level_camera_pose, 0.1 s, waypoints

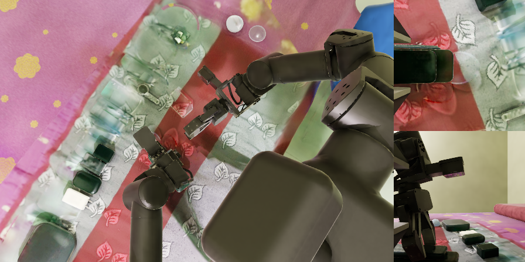R -24 1038 187, -79 0 -62, 0 100 0, 68. L -102 1147 117, -16 97 20, 79 0 61, 57. Camera 1224, 0 98 18, 100 0 0
R494759297421500438500600500068 L474787279484597520579500561057

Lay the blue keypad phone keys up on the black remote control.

R494759297422501438500600501069 L474777279485597520579500561058
